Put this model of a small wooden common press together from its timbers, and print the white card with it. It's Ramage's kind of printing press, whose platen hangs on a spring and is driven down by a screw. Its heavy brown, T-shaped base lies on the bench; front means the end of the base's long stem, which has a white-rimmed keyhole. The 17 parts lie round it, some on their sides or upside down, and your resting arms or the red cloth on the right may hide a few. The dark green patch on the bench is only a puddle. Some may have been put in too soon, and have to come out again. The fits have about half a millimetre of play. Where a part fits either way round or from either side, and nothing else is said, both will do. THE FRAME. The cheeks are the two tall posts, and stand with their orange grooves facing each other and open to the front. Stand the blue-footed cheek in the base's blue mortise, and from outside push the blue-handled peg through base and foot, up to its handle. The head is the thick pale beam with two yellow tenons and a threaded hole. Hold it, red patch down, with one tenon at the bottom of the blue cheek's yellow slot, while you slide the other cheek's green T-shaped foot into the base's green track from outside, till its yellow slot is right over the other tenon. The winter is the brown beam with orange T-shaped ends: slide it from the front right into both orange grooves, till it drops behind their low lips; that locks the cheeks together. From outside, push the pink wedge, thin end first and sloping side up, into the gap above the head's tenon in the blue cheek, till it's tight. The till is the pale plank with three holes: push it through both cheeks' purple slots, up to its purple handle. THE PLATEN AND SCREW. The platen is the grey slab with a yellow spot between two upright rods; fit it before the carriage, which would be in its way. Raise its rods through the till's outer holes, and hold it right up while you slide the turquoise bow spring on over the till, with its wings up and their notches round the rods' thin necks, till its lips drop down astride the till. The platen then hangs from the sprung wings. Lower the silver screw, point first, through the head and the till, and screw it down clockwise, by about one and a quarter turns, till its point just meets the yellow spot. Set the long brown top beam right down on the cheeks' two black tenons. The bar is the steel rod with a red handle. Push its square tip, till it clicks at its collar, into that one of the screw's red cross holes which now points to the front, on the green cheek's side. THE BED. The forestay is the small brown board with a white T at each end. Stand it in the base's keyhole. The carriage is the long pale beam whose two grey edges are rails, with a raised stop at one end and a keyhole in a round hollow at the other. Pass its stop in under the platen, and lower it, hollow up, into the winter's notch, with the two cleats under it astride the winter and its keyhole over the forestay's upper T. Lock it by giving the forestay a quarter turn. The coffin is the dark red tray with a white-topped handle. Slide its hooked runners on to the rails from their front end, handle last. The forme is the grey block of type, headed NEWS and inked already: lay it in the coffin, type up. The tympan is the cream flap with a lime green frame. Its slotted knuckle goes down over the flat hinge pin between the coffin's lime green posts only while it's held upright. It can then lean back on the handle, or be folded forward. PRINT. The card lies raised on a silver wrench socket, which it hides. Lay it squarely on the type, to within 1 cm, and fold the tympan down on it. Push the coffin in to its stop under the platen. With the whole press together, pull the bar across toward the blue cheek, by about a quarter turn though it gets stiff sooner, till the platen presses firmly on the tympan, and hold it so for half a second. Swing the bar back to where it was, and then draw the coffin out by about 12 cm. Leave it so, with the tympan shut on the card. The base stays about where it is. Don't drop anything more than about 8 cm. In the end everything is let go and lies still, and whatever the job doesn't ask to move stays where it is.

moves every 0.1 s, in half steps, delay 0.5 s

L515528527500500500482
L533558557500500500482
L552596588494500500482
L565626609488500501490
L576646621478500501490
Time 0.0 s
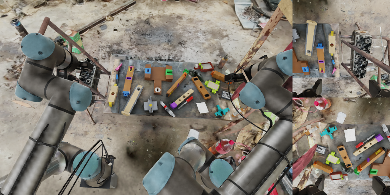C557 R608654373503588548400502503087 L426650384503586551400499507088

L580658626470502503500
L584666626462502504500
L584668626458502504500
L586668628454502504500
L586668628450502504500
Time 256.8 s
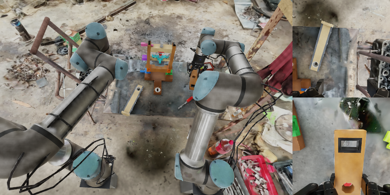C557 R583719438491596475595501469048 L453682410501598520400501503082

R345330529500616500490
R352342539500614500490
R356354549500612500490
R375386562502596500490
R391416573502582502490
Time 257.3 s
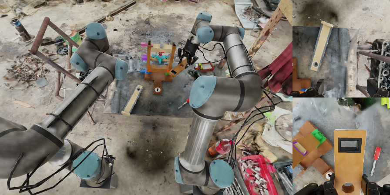C557 R559695441479596484561500421048 L453682410501598520400501503082

R420460588500556502490
R443490601500534502490
R466504580500518502490
R480508555500508500490
R489506531
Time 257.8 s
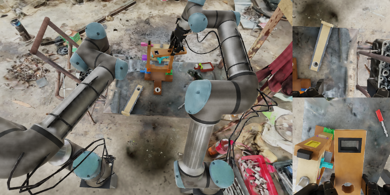C557 R538674448475597497509500400048 L453682410501598520400501503082

R493502516
R496500508
R498498504
hold
hold
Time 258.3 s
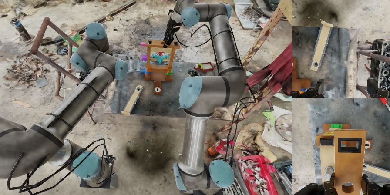C557 R531673460474597501494500400048 L453682410501598520400501503082

hold
hold
hold
R501500514
R501502530
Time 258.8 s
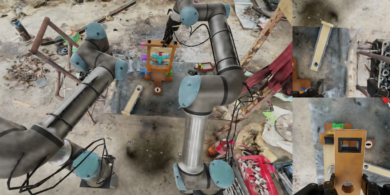C557 R531673461474597502494500400048 L453682410501598520400501503082

R504502544502502500490
R504504554
R504508546
R504512538
R503512524
R503510516
R502506508
R502504506
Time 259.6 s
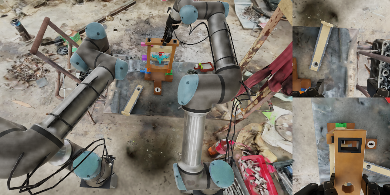C557 R531673466474597502494501400048 L453682410501598520400501503082

R502502504
hold
R502504502
R502504500
R502506500
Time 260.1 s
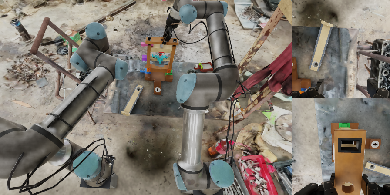C557 R531674469474597503493501400048 L453682410501598520400501503082

R500508500
R500508500
R500506498
R500506498
R500504498
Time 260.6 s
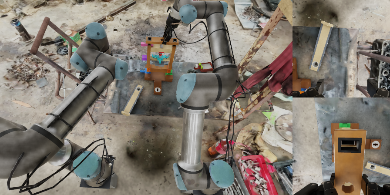C557 R532674469474597502493501400048 L453682410501598520400501503082

R500502498
R500502498
R500502498
R500502498
R500502498
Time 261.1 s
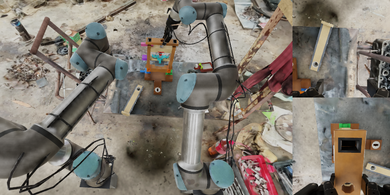C557 R532676469474597502493500400048 L453682410501598520400501503082

R500502498
R500502498
R500502498
R500502498
R500502498
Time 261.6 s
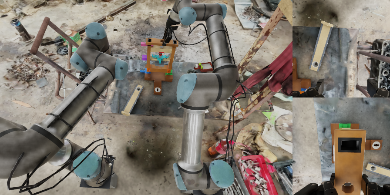C557 R532677469474597502493500400048 L453682410501598520400501503082

R500502498
R498504498
R498504498
R498506498
R500500500
